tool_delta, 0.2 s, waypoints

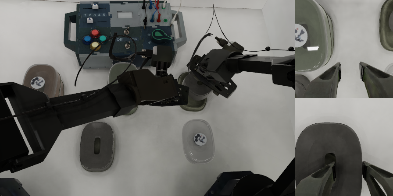R 261 715 361, 30 94 17, 70 -10 -71, 38. L 73 647 284, 0 94 33, 100 2 -4, 26. Camera 767, 8 92 40, 100 -8 0

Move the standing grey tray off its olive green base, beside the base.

R511505500485496544489 L500500500500500500499
